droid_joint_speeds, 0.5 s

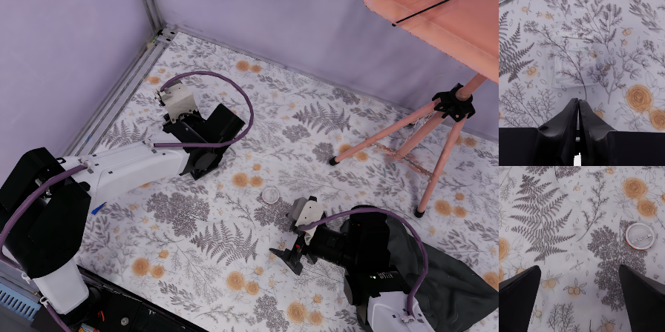R joints 26 102 51 9 -52 -33, 300 -10 79, 5 91 -40, 100 -6 -2, 81. L joints -24 113 74 -29 -59 -63, 435 303 81, 48 75 -46, 85 -53 2, 0. Camera 152 1 760, 35 16 -92, 41 -91 0

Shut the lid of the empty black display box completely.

[-0.03, 0.12, 0.22, -0.57, -0.19, -0.55, 0.03, -0.24, 0.10, 0.08, -0.44, -0.05, -0.52, 1.00]
